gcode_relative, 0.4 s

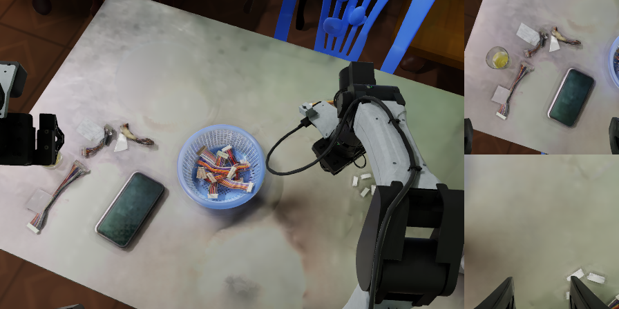R 357 -230 86, 6 3 -100, 62 -78 1, 41. L 268 273 318, 46 -1 -89, 0 -100 2, 98. Camera 0 -42 872, 42 2 -91, 4 -100 0

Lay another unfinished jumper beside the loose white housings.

T1 G91 G1 X-0.9 Y46.8 Z2.0 A0.0 B2.1 C5.6 S40.3
